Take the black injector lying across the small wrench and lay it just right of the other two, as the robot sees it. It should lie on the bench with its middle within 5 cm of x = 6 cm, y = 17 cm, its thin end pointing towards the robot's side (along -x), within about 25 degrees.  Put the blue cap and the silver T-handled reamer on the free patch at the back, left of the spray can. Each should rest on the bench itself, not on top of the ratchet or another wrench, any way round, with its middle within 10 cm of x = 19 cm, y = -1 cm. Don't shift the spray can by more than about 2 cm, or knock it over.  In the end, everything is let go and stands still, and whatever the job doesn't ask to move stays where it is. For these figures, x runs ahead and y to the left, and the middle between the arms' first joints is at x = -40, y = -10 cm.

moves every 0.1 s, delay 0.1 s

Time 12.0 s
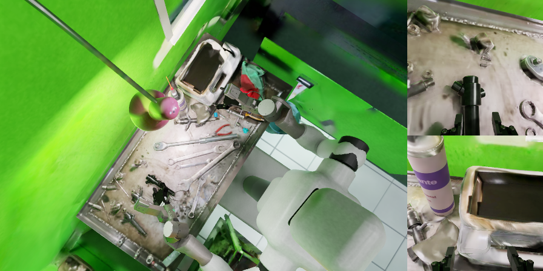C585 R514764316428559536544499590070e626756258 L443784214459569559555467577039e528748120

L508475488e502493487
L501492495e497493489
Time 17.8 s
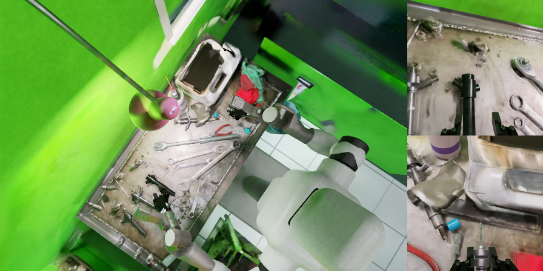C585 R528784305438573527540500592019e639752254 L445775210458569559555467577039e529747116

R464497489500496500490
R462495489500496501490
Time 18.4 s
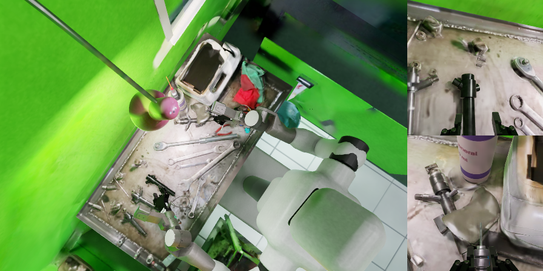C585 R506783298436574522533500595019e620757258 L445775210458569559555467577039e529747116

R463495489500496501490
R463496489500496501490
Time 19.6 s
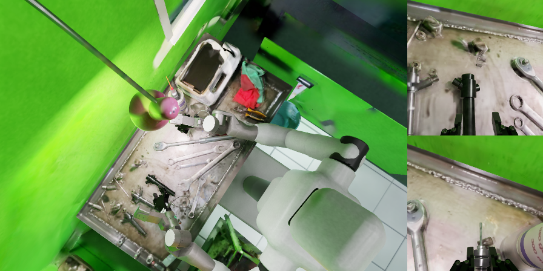C585 R462782288433574511517500599019e584750268 L445775210458569559555467577039e529747116

R461499495500496500490e469479514
R462500496501497501490e469477515
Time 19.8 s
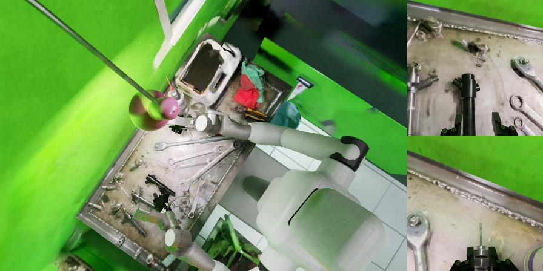C585 R457782286433574509515501599019e579747269 L445775210458569559555467577039e529747116

R463501499502496500490
R464502498501496500490
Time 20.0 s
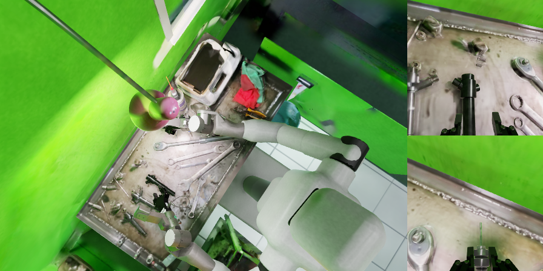C585 R447783286432573508512500599019e572741272 L445775210458569559555467577039e529747116

R477499498
R486508498
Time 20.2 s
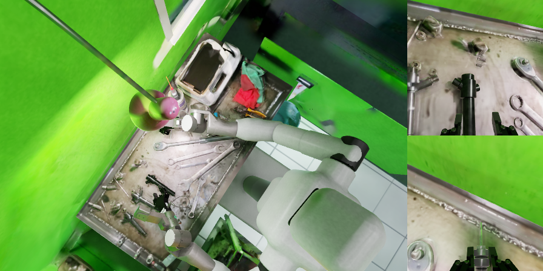C585 R442783285432573506510500600019e567738272 L445775210458569559555467577039e529747116

R489517499
R491519498e489488503
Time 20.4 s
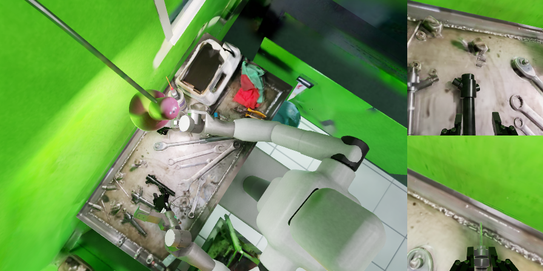C585 R440787285432573507510500600019e565736272 L445775210458569559555467577039e529747116

R494510499e493490506
R497508503
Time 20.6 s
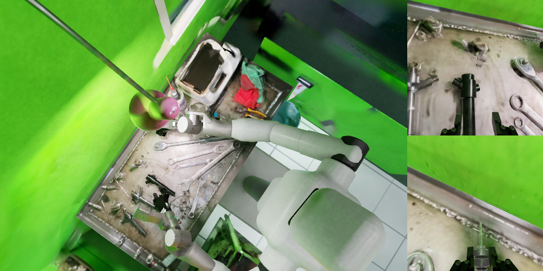C585 R438789284432573506510501600019e563734272 L445775210458569559555467577039e529747116

R498509503
R499510499
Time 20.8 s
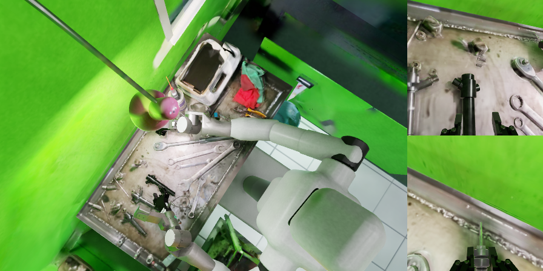C585 R438791285432573507510500599019e563733273 L445775210458569559555467577039e529747116

R498508498
R498507499
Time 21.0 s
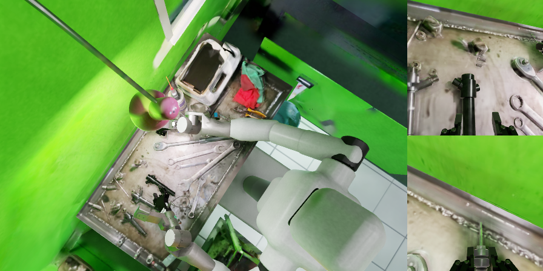C585 R438792285432573507510500599019e562733272 L445775210458569559555467577039e529747116

R498507499e496494503
R498507499e496494504
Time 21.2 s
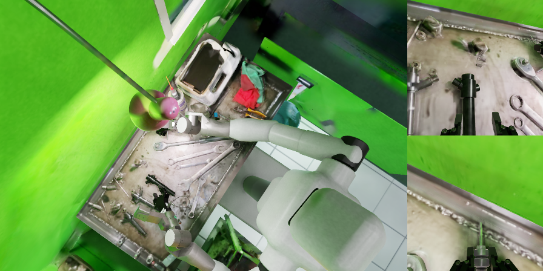C585 R438794285432573506510501599019e562733272 L445775210458569559555467577039e529747116

R500505503
R501503503
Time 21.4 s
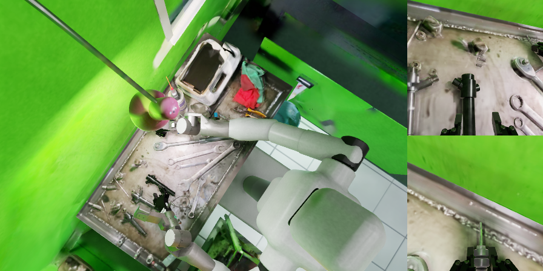C585 R437795284432573506510501600019e561732273 L445775210458569559555467577039e529747116

R501503502
R501503502
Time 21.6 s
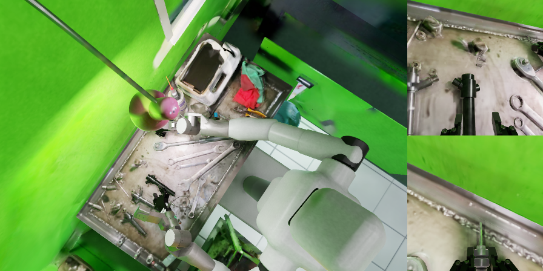C585 R437795284431573506510500600019e561731273 L445775210458569559555467577039e529747116

R502502502
R502502501
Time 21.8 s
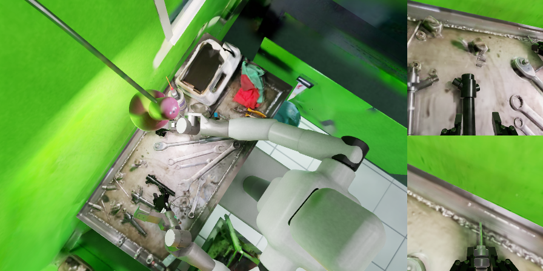C585 R437795285432573506510500600019e561731273 L445775210458569559555467577039e529747116

R502502501
R501502500
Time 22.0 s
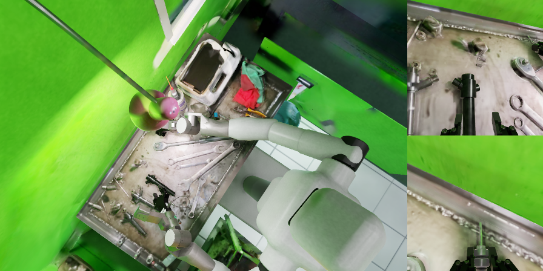C585 R437795285432573507510500600019e561731273 L445775210458569559555467577039e529747116

R501502500
R501502500
R501502500
R501502500
R501502500
R501502500
R501502500
R501502500500499499516
R501502500500499499516
R501501501500500499514
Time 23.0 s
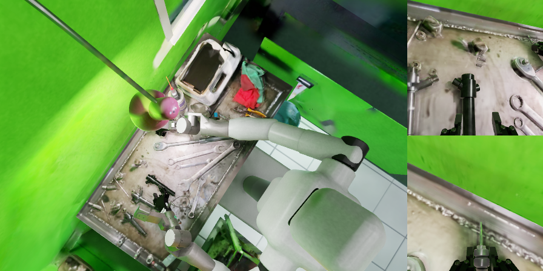C585 R437796285432573506509500600031e561731273 L445775210458569559555467577039e529747116

hold
hold
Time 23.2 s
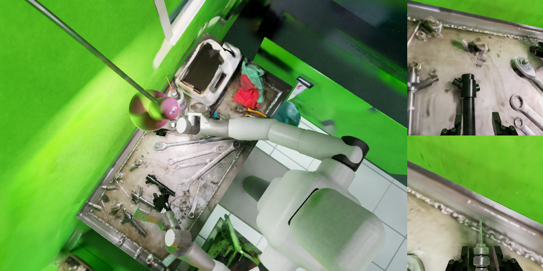C585 R437796285432573506509500600034e561731273 L445775210458569559555467577039e529747116

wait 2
R505481499
R512464499
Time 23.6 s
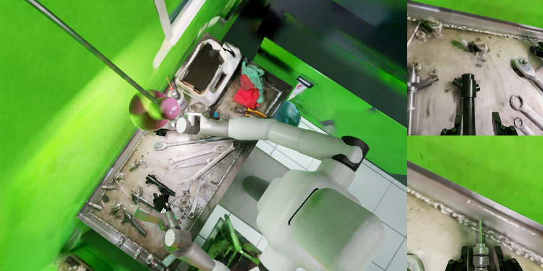C585 R439794285434574507509500600034e562732274 L445775210458569559555467577039e529747116

R521460498
R530467498
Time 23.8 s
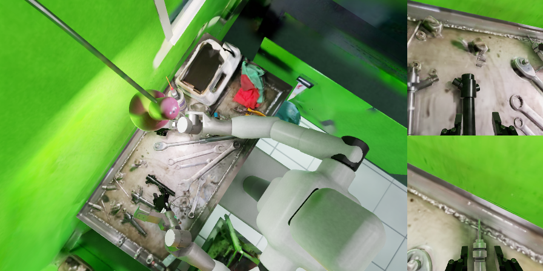C585 R441787285433574507509499600034e565734276 L445775210458569559555467577039e529747116

R521483498
R507495499
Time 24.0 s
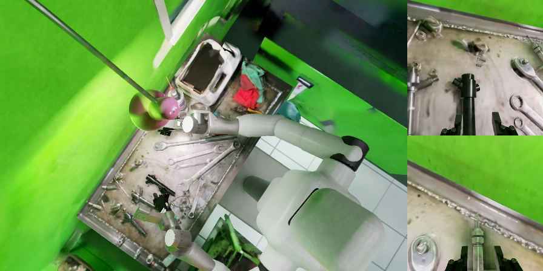C585 R447780284432573507509500600034e571737278 L445775210458569559555467577039e529747116

R502501499
hold
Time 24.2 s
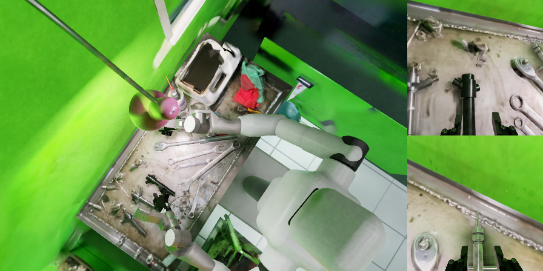C585 R447780284432573506509500600034e572738279 L445775210458569559555467577039e529747116

hold
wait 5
R514500503500505500500
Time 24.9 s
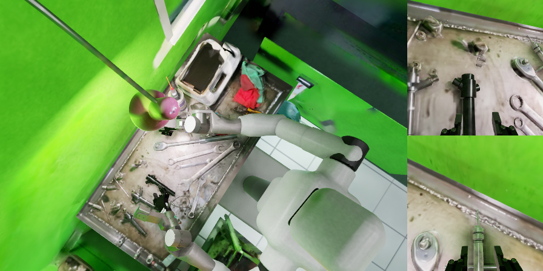C585 R447780284432573506509500600034e572739278 L445775210458569559555467577039e529747116

R529500506500511500500
R532503504498511500500
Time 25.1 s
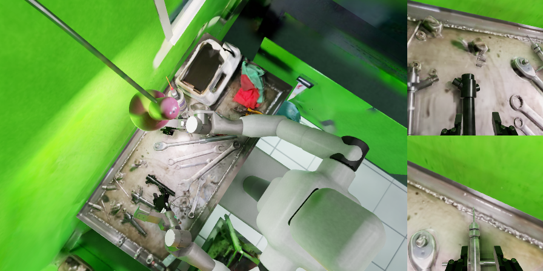C585 R453780286433573513517499598034e576742276 L445775210458569559555467577039e529747116

R532504502498510500500e524519489
R534502504499511499500e524517487
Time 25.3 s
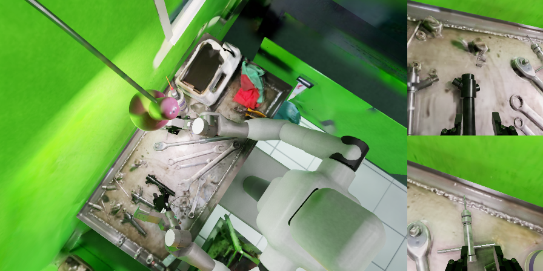C585 R457780287434574516523500597034e580745274 L445775210458569559555467577039e529747116

R532502504499510499500
R531502503498511500500
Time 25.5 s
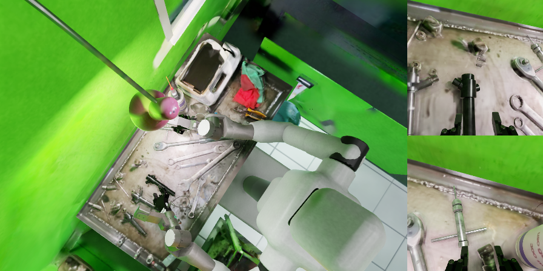C585 R466780289437574522532499595034e585749270 L445775210458569559555467577039e529747116

R534502503498512500500
R531503502499511500500e521510489
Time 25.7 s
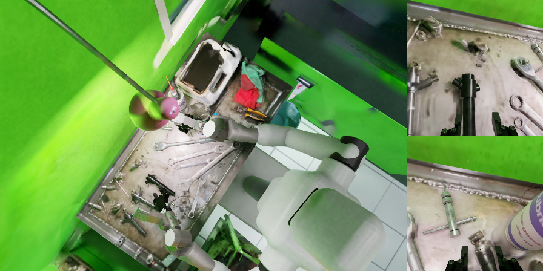C585 R473780290439574527541500591034e589752266 L445775210458569559555467577039e529747116

R531503503499511500500e521508493
R534503506500511499500
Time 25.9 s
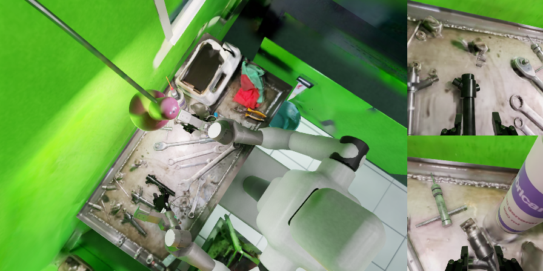C585 R479781291441575532548500588034e593754264 L445775210458569559555467577039e529747116

R531503505499510499500
R531504503498511499500
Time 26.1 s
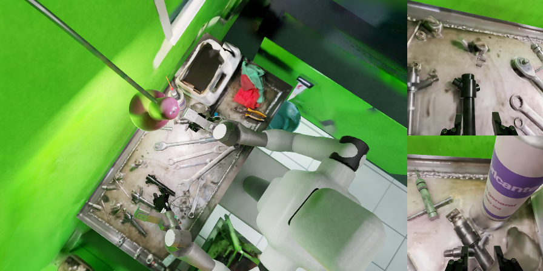C585 R484781293444575535553500585034e596755261 L445775210458569559555467577039e529747116

R534504505499512500500e521505491
R531504504499511500500e521503498
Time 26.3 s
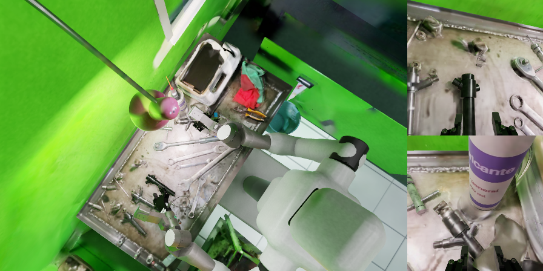C585 R492782294448575540562501578034e601757258 L445775210458569559555467577039e529747116

R532505506500510499500
R531504506499511500500
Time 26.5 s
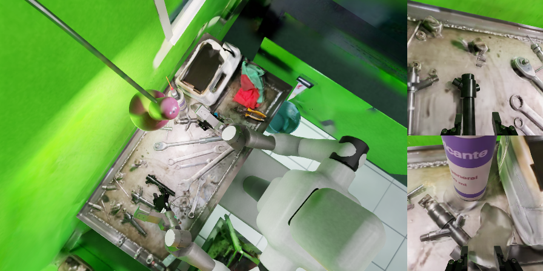C585 R498782296452576544568500574034e605757256 L445775210458569559555467577039e529747116

R530505506499511499500
R517503502499506500500
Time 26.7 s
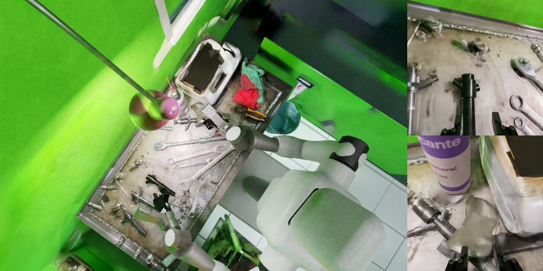C585 R503783297455576547572500569034e607758254 L445775210458569559555467577039e529747116

R513502501499505500500
R515501503500506500500
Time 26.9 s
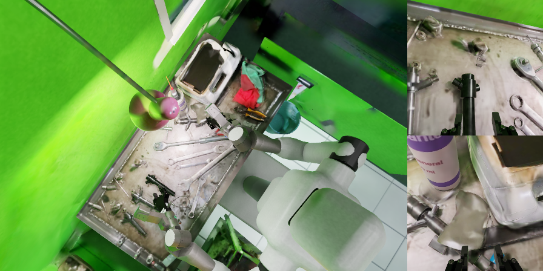C585 R507784298457576548575500566034e610758252 L445775210458569559555467577039e529747116

R514501502500505500500
R511502501500504500500
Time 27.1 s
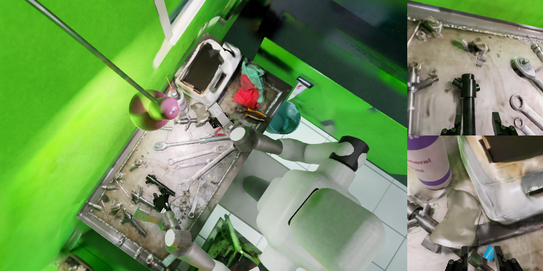C585 R511784298459576550578500563034e611758250 L445775210458569559555467577039e529747116

R509501502500504500500
R508501501499503500500
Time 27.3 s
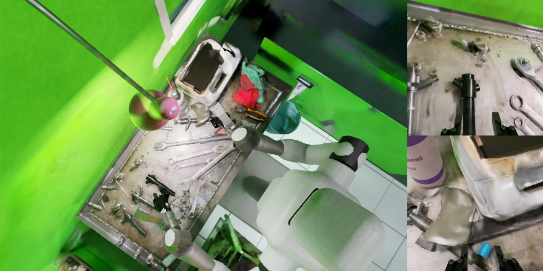C585 R512784299461576551579500561034e612758250 L445775210458569559555467577039e529747116

R507500501499503500500
R507501501
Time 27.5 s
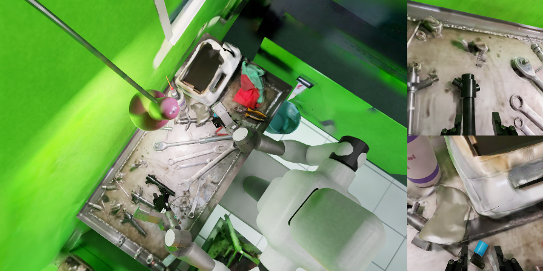C585 R514784299462577552580500560034e613758249 L445775210458569559555467577039e529747116

R506501501500503500500
R505501501
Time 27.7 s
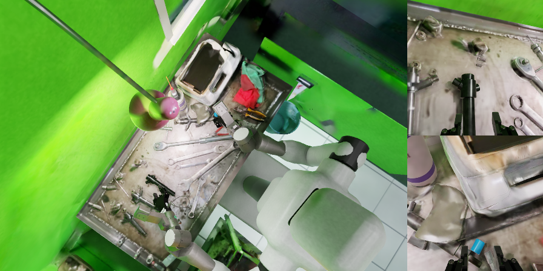C585 R516785300463577552582500558034e613758248 L445775210458569559555467577039e529747116

R502500500
hold
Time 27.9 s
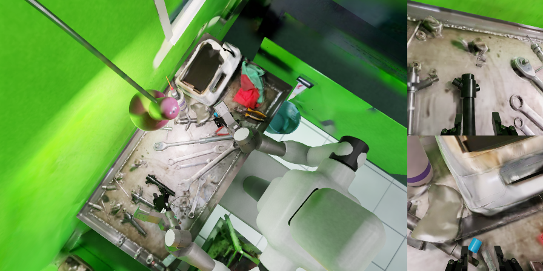C585 R516785299464577553582500557034e614758248 L445775210458569559555467577039e529747116

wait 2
R496504504498507504494
R492508508497514506494
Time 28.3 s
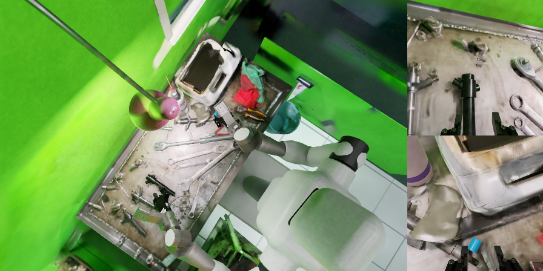C585 R516785300464576554584502554033e613758247 L445775210458569559555467577039e529747116

R491513507497512505492
R492512505497508504495
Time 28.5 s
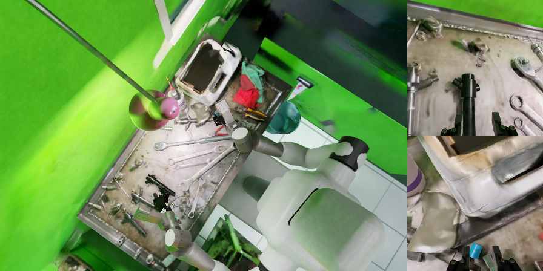C585 R514788302466576555589507545028e611758245 L445775210458569559555467577039e529747116

R496513504498504502500
R497513503
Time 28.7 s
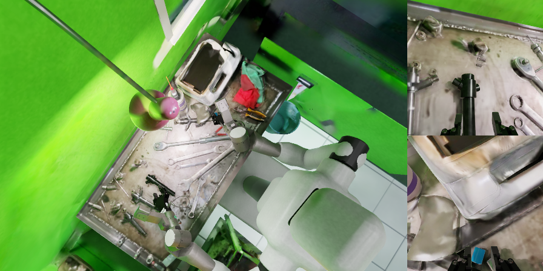C585 R513790302467577555590509542025e610758245 L445775210458569559555467577039e529747116

R498513502
R499513503
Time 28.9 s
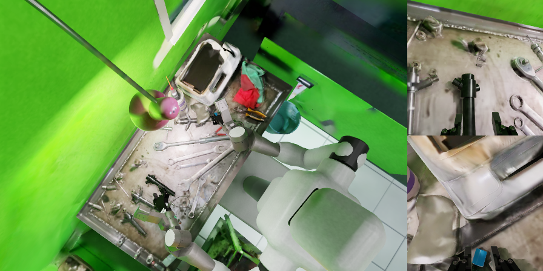C585 R513792303467577555590510542025e610758245 L445775210458569559555467577039e529747116

R499508501501500500475
R500503501501500500475
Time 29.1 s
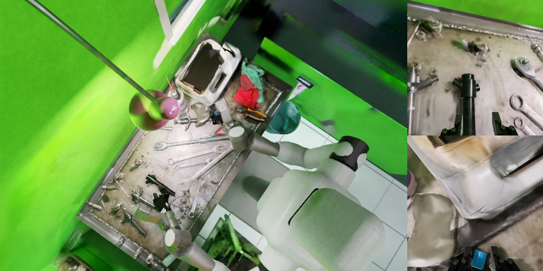C585 R513795303467576555591509541017e610758246 L445775210458569559555467577039e529747116

R499501500500500500484
R500501500500500499484
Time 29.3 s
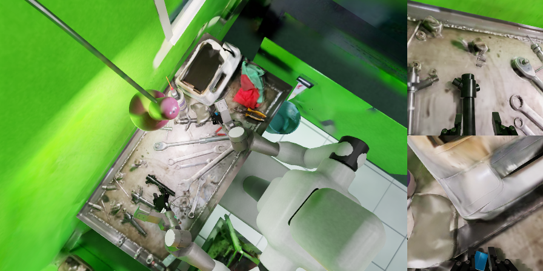C585 R513795303467576555590509542017e610758246 L445775210458569559555467577039e529747116

R500501500500500499484
R499478499
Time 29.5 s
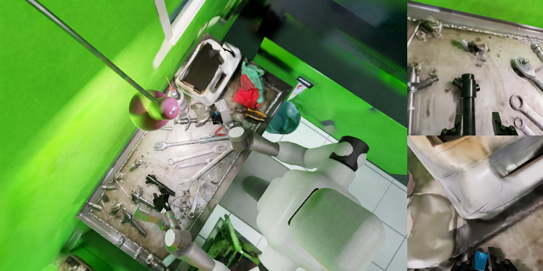C585 R513795303467576556591509541017e610758246 L445775210458569559555467577039e529747116

R499455499
R495462501
